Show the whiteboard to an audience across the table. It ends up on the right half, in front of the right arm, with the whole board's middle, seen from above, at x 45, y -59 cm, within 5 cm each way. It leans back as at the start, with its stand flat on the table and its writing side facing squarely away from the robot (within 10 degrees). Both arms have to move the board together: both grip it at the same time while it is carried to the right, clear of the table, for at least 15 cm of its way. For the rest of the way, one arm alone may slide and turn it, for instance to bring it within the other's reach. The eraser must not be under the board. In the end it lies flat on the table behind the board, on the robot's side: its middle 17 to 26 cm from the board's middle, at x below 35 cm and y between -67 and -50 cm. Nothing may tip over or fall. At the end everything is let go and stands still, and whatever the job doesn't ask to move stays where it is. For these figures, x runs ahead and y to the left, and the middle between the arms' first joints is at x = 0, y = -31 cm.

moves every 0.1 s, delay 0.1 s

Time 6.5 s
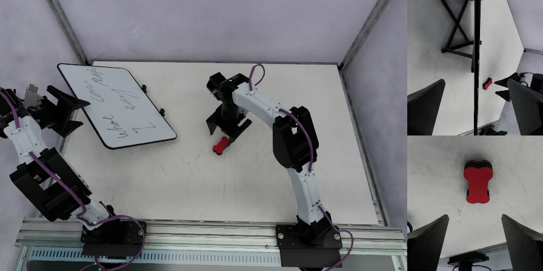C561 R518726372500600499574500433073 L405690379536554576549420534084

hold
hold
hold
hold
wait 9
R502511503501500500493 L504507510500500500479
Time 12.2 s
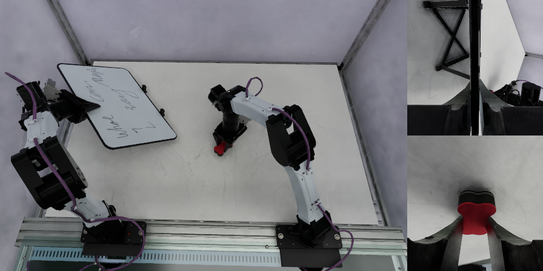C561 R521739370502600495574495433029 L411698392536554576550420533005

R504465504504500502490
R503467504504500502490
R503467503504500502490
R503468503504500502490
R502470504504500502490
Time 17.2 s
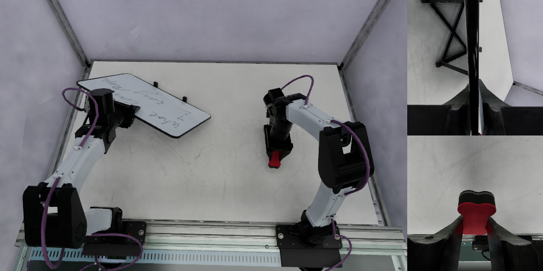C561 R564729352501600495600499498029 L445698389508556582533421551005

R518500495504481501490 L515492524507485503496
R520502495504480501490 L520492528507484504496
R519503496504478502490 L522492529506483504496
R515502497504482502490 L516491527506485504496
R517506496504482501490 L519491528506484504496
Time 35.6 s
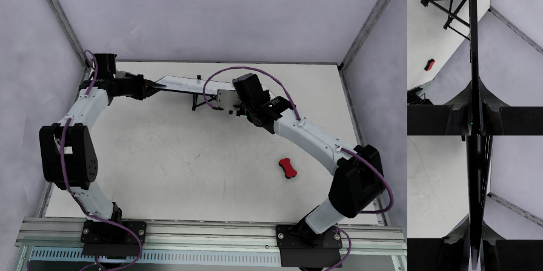C561 R550688389507564577508423563007 L470687402572550549510424564004

R543496502503496503494 L542495495504494504497
R535494502503497502494 L533495497504494503497
R535492503504497502494 L533494497505494503497
R535492505505496502494 L533493497506494503497
R542493504505496503494 L540494495506493504497
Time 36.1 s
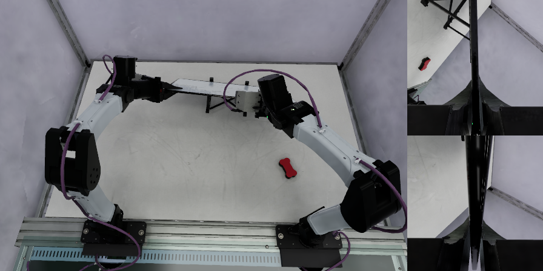C561 R564688387506565576508424564007 L483687399571551549509425565004

R534492504505496502494 L532494498506494503497
R534489505506496502494 L531493498507493503497
R534489506507496502494 L532492497508493503497
R541491505507495503494 L539493495508493503497
R533489505508496503494 L530493498509494503497
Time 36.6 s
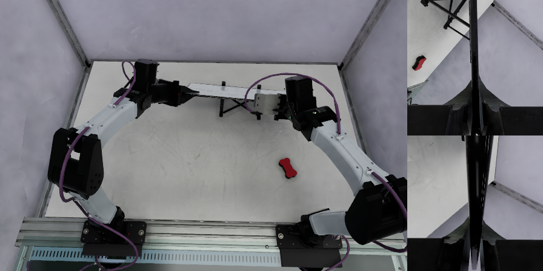C561 R579690385504567574507426567007 L498687395569553549508426567004

R533487507509496503494 L530492500509494503497
R534486508509496502494 L532493500509494503497
R541488508509495503494 L540494498509494503497
R534486508510496503494 L531494502509494502497
R536485508510497502494 L534495504510495502496
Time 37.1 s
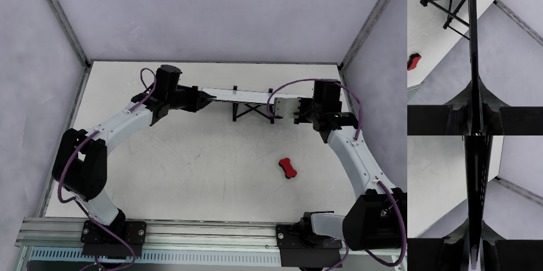C561 R593691382501569573506427569006 L511688390567554551507427568004

R538485509511497502494 L536496504509495502496
R543485510512497502494 L543495503510495502496
R547488510513497502494 L544499504510494502496
R546491510513497502494 L544502504510494503496
R535490513513496502494 L532500507510494503496
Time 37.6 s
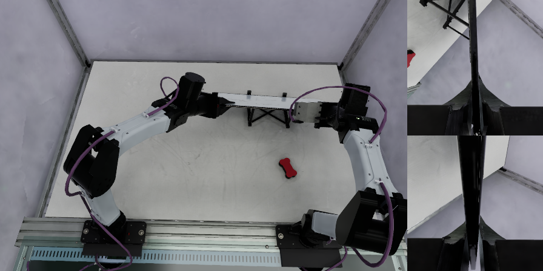C561 R608693379500570571506429570006 L526690385567554551506427568004

R527496517514496502494 L524506509510494503496
R521503519513496502494 L518514510509493503496
R515508519513496502494 L514519509509494503496
R511511518512496502494 L508523510508494503496
R505511515510497503494 L502522510506493504496
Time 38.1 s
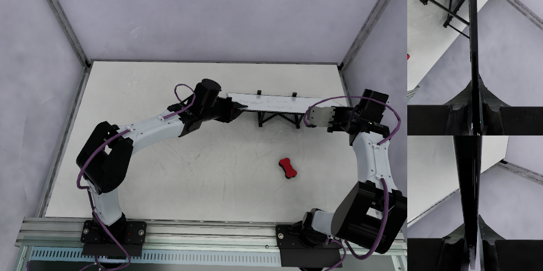C561 R617696379500567574505426567006 L536693384567551553506424565004

R502511513508497503494 L499523509505493504496
R501508512507497504494 L498520508504493504496
R500506510506497504494 L497518508504493504497
R500505509505497504525 L497517507504493504527
R500505509505497504525 L497516506503493504527
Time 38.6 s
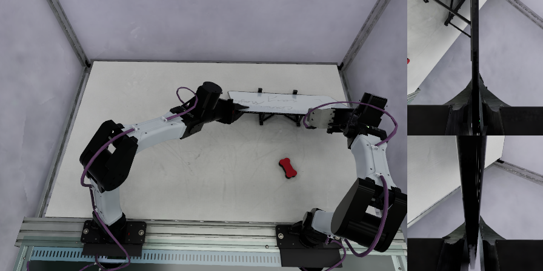C561 R618698380501565576503424565007 L537694385568549554506423563006

R499505509505498506522 L497517506503493505524
R497505508505499509500 L495520506501492505500
R494505506504499511500 L495520505500492505500
R492504504503499510500 L495519505499493505500
R491504503502499510500 L495516506499493505500
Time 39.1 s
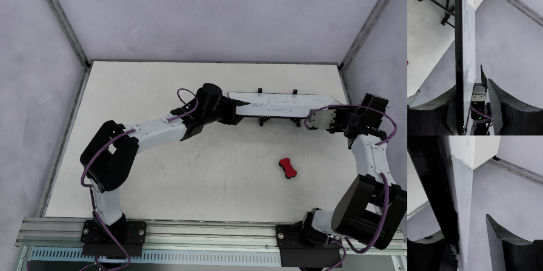C561 R621698382503562578499422562030 L537694385568547556505420560031

R491499495501498508515 L489512502498494505515
R493493489501498506515 L484507496497495504515
R496479472500498504526 L473494481497497503527
R495466457500499502516 L464476469498498501516
R494455448500498501525 L458456462499499500525
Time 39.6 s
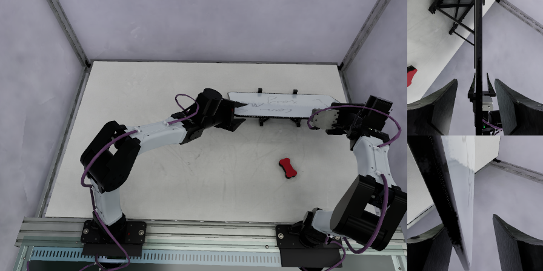C561 R621697379500561579506421561054 L534699383563551559507421561055

R492450446499496500515 L458444461500499498514
R490459458497495501514 L466457469499499500514
R489468469496494501505 L472479475496499503505
R485484481496494502500 L482502485493499505500
R486493487496494502500 L487514490492499506500
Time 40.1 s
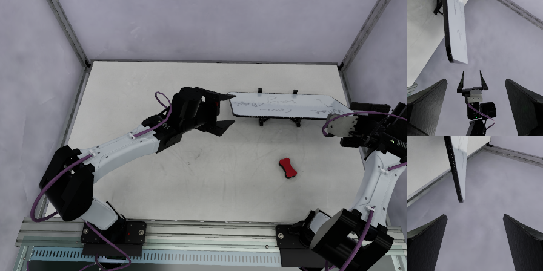C561 R623682364502559581507419559077 L523678373566543562501417556078

R488494491498496501500 L490515493493499505500
R491490494500496500500 L491510494494499504500
R492488496501497499500 L492507495495499503500
R493488496501497499500 L492506495496499503500
R494488496501497498500 L493504495497500502500
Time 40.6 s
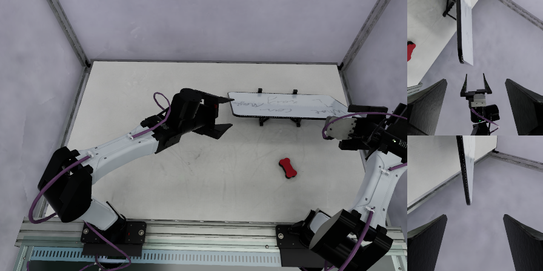C561 R620683362498562579507422562078 L521681372564547560504419559078

R496491498 L495501496
R498497499 L497500498
hold
R500503500
R501502501
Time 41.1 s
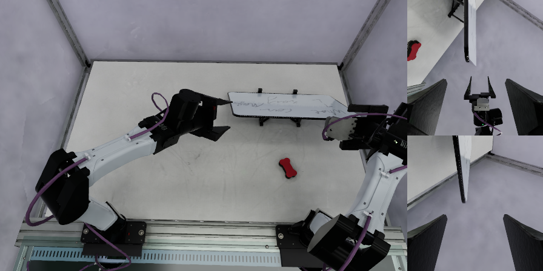C561 R619680361497561579504421561078 L520682370563550559506421561078

R501501501
R501501501
R501501501
R501501501
R501501501
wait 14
